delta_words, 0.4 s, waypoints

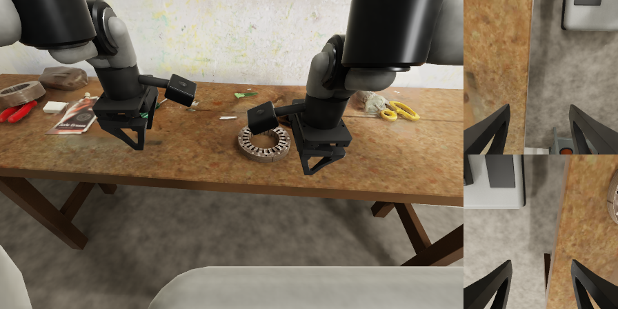R 132 300 282, 0 100 1, -1 -1 100, 54. L -166 275 320, 0 100 1, 0 1 -100, 55. Base. Camera 434, 0 72 70, 100 0 0

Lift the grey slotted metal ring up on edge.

R right 0 tipaway 0 open 2 L right 0 tipaway 0 open 1 B519504500
